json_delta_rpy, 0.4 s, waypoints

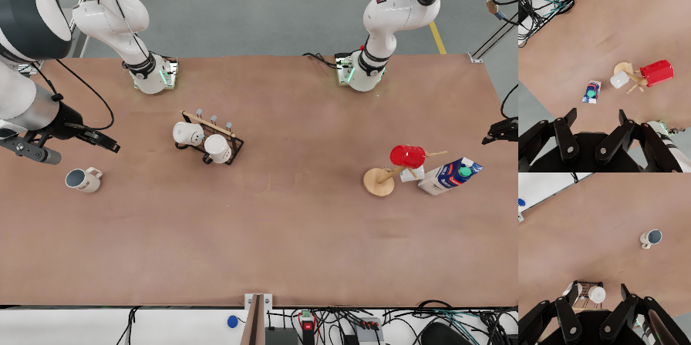R 536 -413 383, -8 4 -100, -36 -93 -1, 88. L 555 668 382, -12 6 -99, -52 -86 1, 88. Camera 823 31 938, -34 -2 -94, 0 100 -2

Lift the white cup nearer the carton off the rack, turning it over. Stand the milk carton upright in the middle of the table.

{"right": {"position": {"x": -33.1, "y": 136.4, "z": -104.0}, "rotation": {"roll": 2.7, "pitch": 3.4, "yaw": -13.8}, "grip": 1.00}, "left": {"position": {"x": 1.8, "y": 54.6, "z": -128.8}, "rotation": {"roll": 1.9, "pitch": 2.5, "yaw": -11.5}}}
